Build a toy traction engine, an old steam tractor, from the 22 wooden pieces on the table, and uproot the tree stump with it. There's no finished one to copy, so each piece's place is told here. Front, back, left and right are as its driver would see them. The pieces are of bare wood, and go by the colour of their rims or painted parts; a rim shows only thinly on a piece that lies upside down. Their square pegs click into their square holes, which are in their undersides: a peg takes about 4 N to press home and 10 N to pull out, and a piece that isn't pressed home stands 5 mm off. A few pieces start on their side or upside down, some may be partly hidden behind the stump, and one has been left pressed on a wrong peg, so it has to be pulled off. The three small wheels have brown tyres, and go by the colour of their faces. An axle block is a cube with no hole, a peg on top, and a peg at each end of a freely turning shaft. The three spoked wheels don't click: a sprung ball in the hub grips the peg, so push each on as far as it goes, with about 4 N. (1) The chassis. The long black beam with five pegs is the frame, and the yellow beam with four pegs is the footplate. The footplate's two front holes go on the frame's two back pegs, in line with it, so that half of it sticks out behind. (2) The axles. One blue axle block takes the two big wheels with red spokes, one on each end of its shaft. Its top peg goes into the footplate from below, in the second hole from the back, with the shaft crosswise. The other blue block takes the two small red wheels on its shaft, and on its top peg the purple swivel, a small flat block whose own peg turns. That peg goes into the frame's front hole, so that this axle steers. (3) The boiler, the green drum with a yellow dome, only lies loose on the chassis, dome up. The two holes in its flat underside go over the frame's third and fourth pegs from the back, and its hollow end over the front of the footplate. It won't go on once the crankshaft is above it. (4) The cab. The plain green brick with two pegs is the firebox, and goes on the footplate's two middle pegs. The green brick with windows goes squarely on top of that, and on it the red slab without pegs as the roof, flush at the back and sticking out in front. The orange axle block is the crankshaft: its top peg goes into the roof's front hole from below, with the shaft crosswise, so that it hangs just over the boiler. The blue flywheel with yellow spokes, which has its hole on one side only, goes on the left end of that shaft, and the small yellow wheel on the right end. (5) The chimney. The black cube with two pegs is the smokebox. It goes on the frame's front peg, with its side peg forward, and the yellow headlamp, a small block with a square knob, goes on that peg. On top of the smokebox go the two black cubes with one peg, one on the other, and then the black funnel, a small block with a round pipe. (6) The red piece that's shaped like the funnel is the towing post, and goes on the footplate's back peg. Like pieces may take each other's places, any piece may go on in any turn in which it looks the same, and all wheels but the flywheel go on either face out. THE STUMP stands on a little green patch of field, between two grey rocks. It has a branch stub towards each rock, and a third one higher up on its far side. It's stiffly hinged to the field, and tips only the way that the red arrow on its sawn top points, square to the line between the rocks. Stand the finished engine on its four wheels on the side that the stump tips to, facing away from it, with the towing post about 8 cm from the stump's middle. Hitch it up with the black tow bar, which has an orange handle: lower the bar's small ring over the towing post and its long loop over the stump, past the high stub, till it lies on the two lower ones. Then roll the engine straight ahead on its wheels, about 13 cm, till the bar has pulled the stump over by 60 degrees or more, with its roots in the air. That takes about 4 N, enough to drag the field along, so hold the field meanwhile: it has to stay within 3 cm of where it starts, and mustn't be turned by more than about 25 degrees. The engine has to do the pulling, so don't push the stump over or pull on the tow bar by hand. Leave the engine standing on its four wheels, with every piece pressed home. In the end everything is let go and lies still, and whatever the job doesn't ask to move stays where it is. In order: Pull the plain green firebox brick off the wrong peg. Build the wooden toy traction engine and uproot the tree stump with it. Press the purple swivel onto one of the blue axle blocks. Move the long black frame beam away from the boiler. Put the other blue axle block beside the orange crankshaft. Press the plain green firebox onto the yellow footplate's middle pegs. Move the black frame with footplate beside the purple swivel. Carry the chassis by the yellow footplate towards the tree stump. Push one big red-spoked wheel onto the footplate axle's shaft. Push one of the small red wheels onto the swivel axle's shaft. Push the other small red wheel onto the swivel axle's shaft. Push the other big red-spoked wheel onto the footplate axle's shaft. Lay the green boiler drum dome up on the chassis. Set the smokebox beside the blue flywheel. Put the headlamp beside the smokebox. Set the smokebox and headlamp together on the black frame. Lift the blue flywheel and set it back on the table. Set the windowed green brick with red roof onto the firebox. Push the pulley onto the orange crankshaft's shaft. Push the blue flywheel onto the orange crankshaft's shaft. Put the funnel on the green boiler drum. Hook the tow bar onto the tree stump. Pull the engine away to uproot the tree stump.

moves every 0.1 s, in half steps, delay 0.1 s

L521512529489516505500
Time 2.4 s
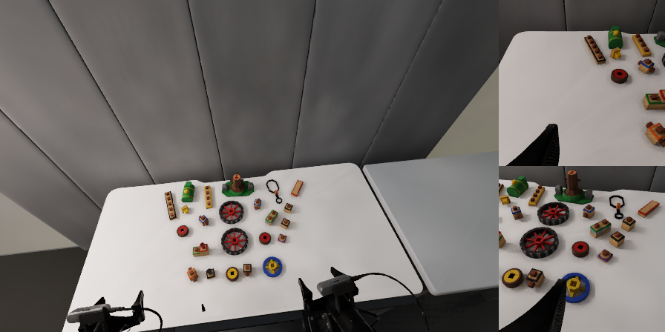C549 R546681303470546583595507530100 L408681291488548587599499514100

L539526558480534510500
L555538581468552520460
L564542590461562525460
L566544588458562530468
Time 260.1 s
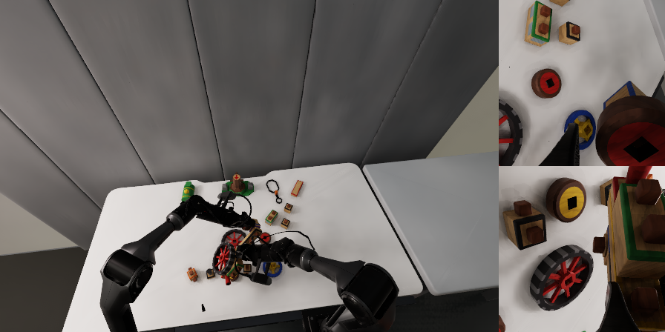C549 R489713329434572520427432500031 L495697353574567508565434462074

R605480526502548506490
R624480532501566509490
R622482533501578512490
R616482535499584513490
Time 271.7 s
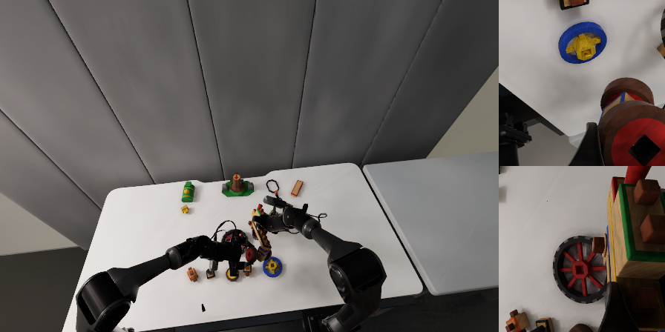C549 R508712359457584533588548493031 L498706328564575516506474596051

L501496502
hold
hold
hold
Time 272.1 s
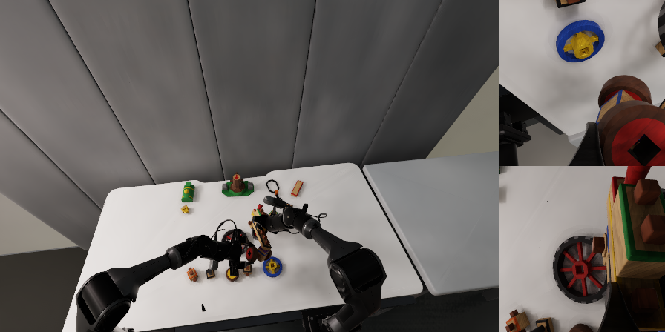C549 R508712359457584533588548493031 L498705328565574517506473596051

L491498501504504502490
L481494501506506505490
L481494501505504504490
L483494500
L490496497
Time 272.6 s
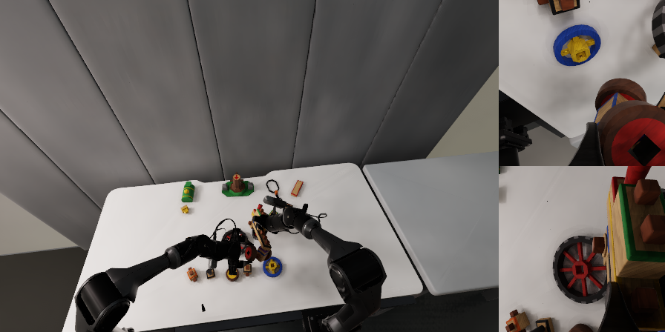C549 R508712359457584533588548493031 L497705329564575518508470595051

L495500496
L498500497
L499500496
L501502494
L504504495
L504504495
L505504497
L503506498
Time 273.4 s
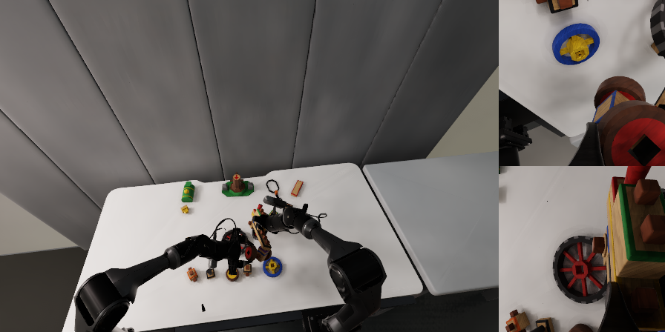C549 R508712359457584533588548493031 L498705329564575518509470595051

L502504499
L500504497
L499504498
L499504498
L499504498
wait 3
L492498499
L486496498
L485496496
L485496496
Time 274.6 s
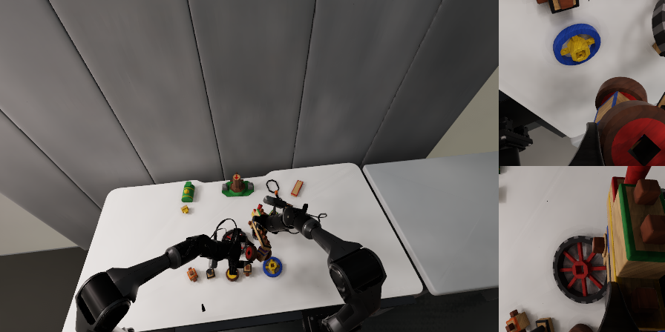C549 R508712359457584533588548493031 L498705329564575518509470595051

L489496495
L495496496
L498498497
L500498497
L502500496
L502500496
L503502498
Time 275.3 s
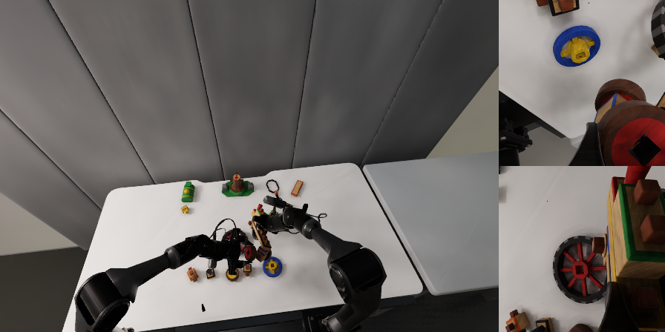C549 R508712359457584533588548493031 L497705329564575518508470595051

L503502498
L503502498
hold
hold
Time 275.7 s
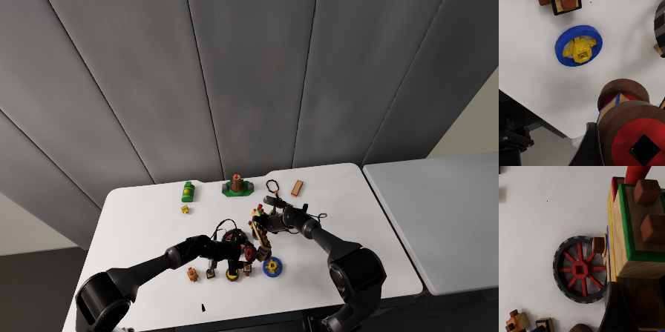C549 R508712359457584533588548493031 L498706329564575517509471595051

hold
hold
hold
L501500502
L503500500
hold
L504500502
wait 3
L504498502
hold
L503500500
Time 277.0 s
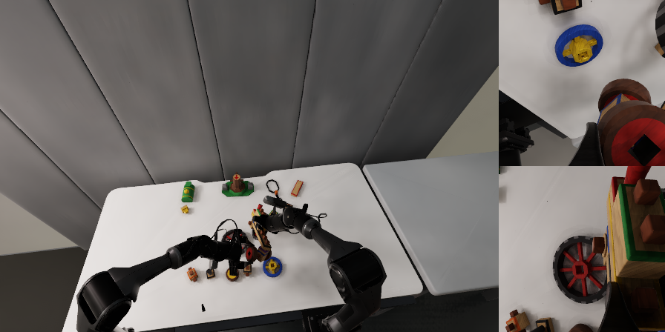C549 R508712359457584533588548493031 L498706329564575517509471595051

L503502500
hold
L503502500
L503502500
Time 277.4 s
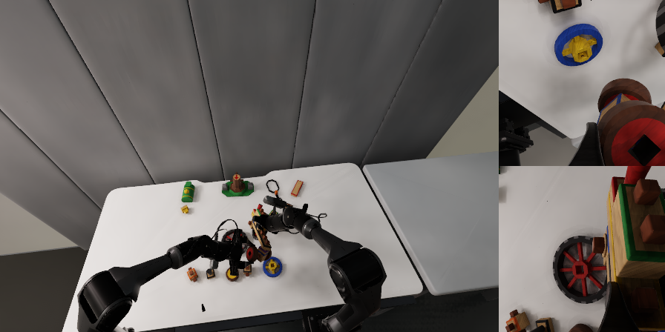C549 R508712359457584533588548493031 L499706329564575517509471595051

L504504499
L503504500
hold
hold
hold
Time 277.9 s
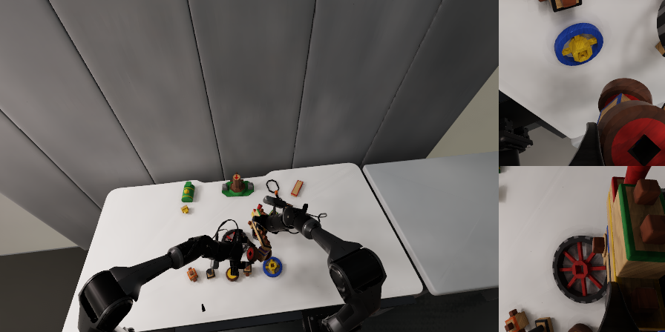C549 R508712359457584533588547494031 L499706329564575517509471595051

R497496500500502503490 L506506498
R492492499501502504490 L510508497500498500490
R489490498500502507490 L514512495
R487488499500504507490 L515512497
R490490500499504506490 L509510499
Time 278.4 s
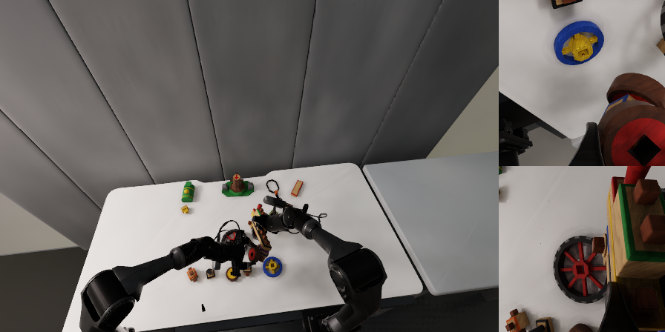C549 R508712359457584534588548495031 L501707329564575518509470595051

R489490498497506507490 L505508497
R489490498497506507490 L505506497
R488490497497506507490 L505506497
R488490497496506508490 L505506497
R488490497496504508490 L504506495
R488490497497504507490 L503506498
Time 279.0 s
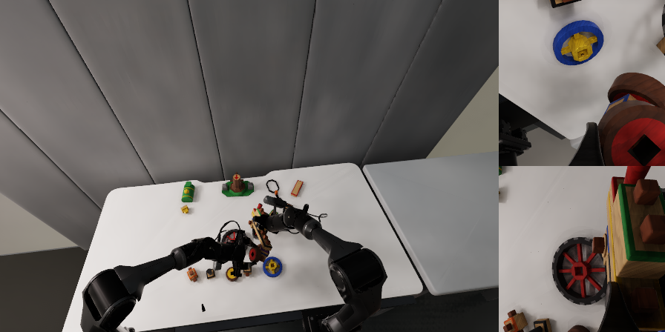C549 R508712359457583534588548495031 L501708329564575518508470595051

R488490497496504505490 L502506499
R489492495496504505490 L500506500
R489492495496504505490 L500506500
R489492495496502505490 L498506501
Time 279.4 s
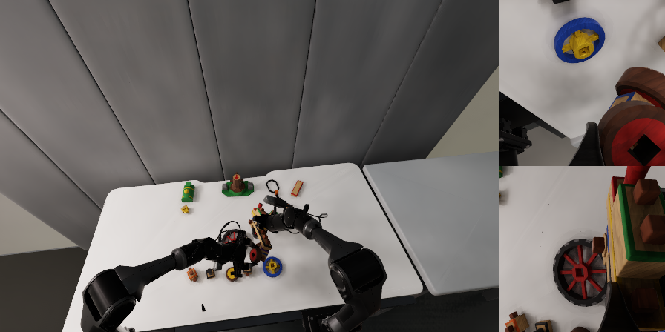C549 R508712359457583535587548494031 L502707328564574518508470595051

R489492495 L497506502
R492494496 L495506506
R492494496 L495506506
R493496497 L495506506
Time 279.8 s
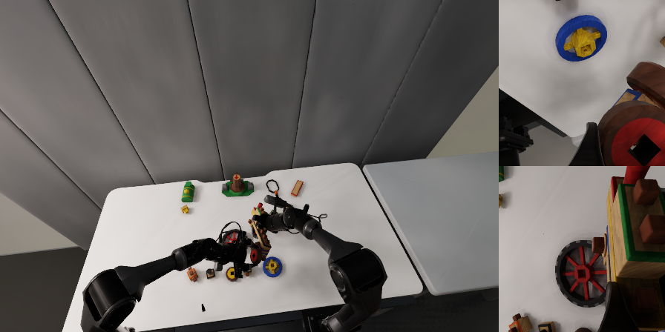C549 R508712359456583535587549493031 L502707328565574517509470595051

R493496497 L496506505
R492494496 L496506505
R492496496 L496506505
R493496497 L496506505
R493496497 L495506506
R492496496 L496506505
R493496497 L496506505
R493496497 L496506505
R493496497 L488496501500500503490
R493496497 L480484497501502502490
R495496496 L472480495
R498498497 L467476494504504502490
L473472500
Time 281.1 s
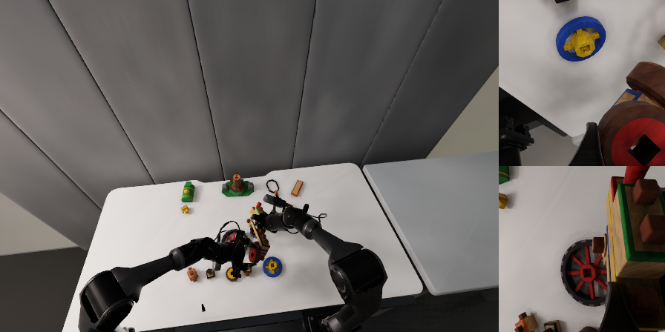C549 R506710359454582535586551492031 L500706327564575517509470595051

R507506500 L482468506
R511508505501498494490 L487464509
R511508505504498495490 L492456513
R510506507505498494490 L492452513
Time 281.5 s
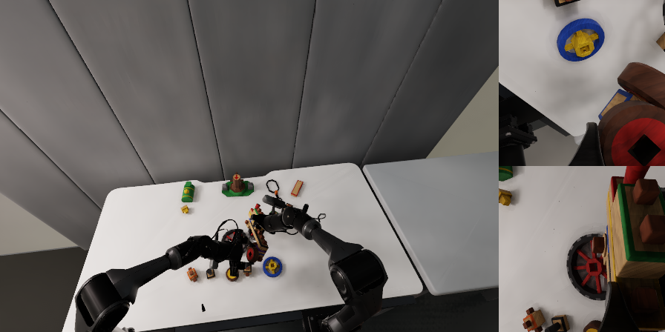C549 R505710358453582533585552490031 L499703328563575516511470595051

R512508506505496494490 L492450513
R512508506505496494490 L487464507
R509506506504496495490 L487474502
R505506504 L486480500
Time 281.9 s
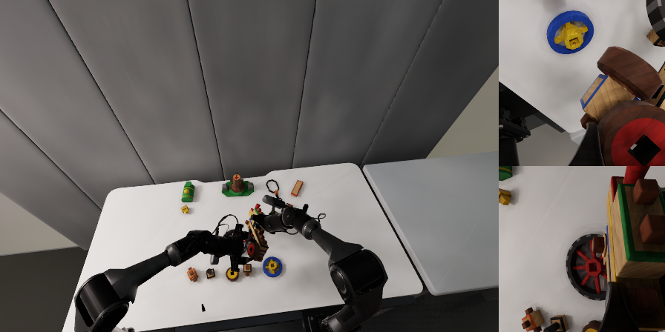C549 R505710358454582533585552491031 L500699330564575517510470595051

R505506504 L487482499
R504504502 L487480499
R504504502 L487480499
R503504500 L490484500
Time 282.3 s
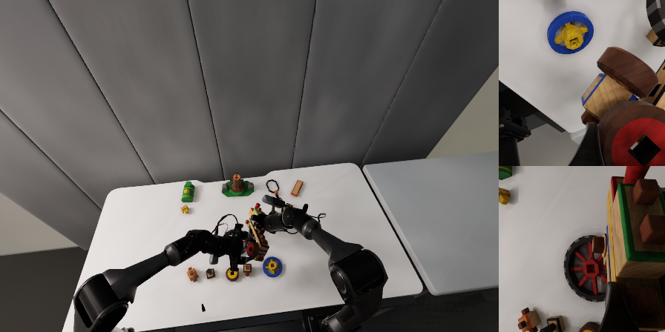C549 R505710358454582534586551493031 L499698330564575517510470595051

R503504500 L494492499
L497496500
hold
hold
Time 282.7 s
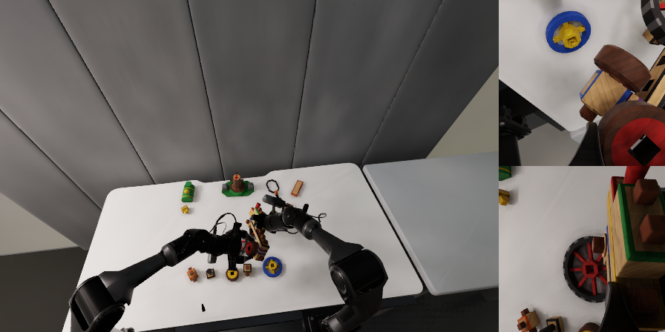C549 R506710358454582534586551493031 L498696330564575517511469594051

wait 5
L493512497
L486522498500498503490
L479534495499496506490
L478540493499496506490
L489532495
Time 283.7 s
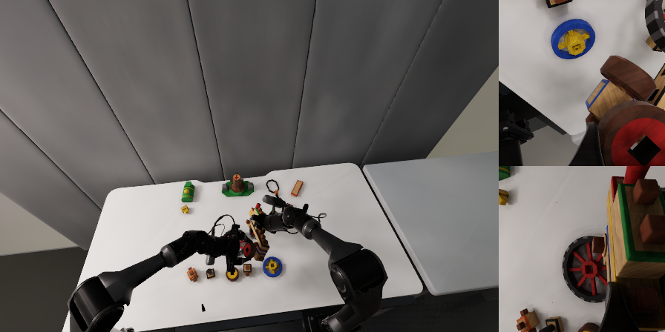C549 R506711358454582534586551493031 L496699329562576517510470595051

L500522497
L507512500
L509512499
L509514496
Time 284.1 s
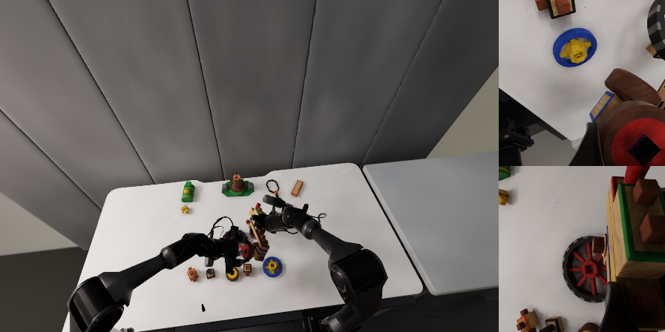C549 R506711358454582534586551493031 L495701329561577519510469595051

L508516497
L508516497
L505516497
L505516497
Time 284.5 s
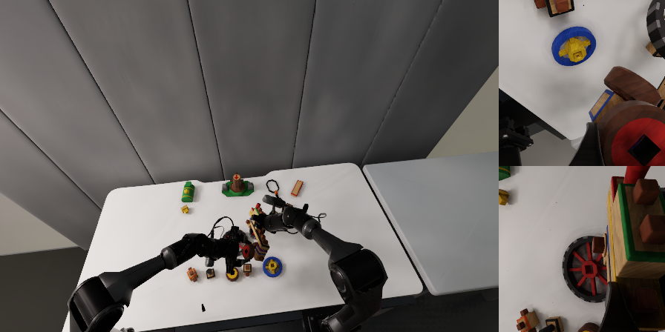C549 R506711358454582534586551493031 L496701329562577519510469595051

L505516497
L505516497
L505514497
L502510496
L500506497
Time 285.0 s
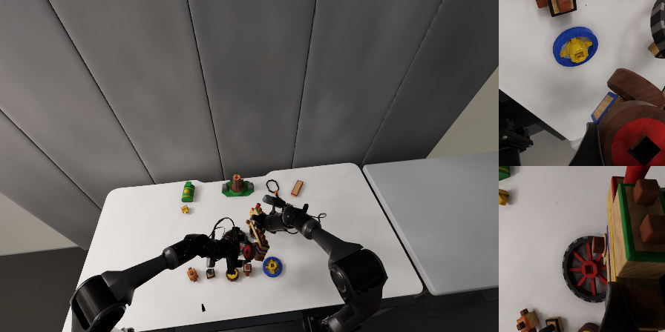C549 R506711358454582534586551493031 L496702329561577519509470595051

hold
hold
hold
L492498499497502500490
L484496499
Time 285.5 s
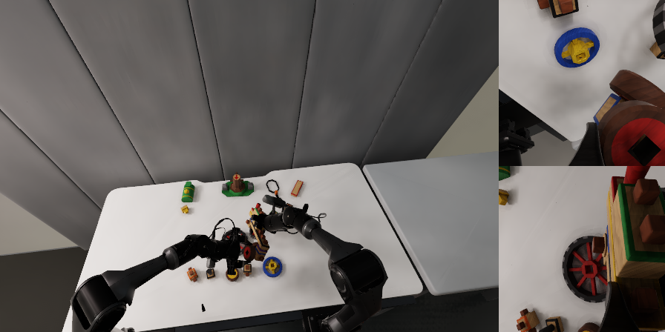C549 R506711358454582534586551493031 L496703329561577518510470595051

L483496497
L485494496
L493492497
L499492498
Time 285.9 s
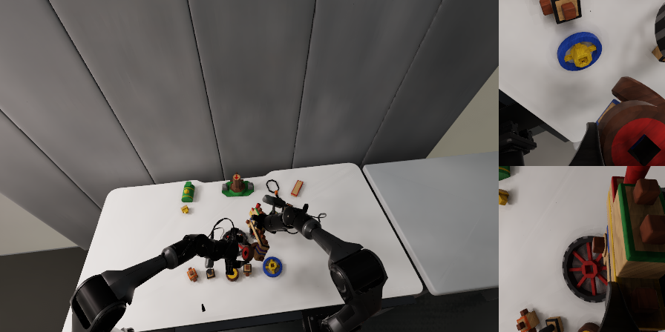C549 R506711358454582534586551493031 L495704329561577517510471595051

L502492499
L503492498
L504492499
L506494501
L506494501
L507496503
L507496503
